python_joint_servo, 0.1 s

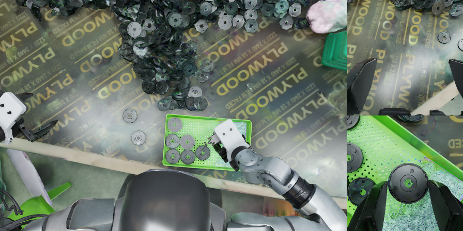R joints -20 -67 29 -43 80 54 -25, 186 -126 64, 39 30 -87, 61 -79 0, 42. L joints 37 73 61 -8 -42 33 -71, 197 319 199, 55 -45 -70, -64 -77 0, 81. Camera 147 18 878, 10 0 -99, 11 -99 2
right.servo_j([-0.356, -1.176, 0.502, -0.754, 1.388, 0.941, -0.436])
right.gripper.move(0.042)
left.servo_j([0.637, 1.270, 1.073, -0.146, -0.729, 0.582, -1.238])
left.gripper.move(0.081)

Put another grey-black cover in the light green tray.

right.servo_j([-0.453, -1.078, 0.553, -0.728, 1.472, 1.013, -0.558])
right.gripper.move(0.028)
left.gripper.move(0.082)
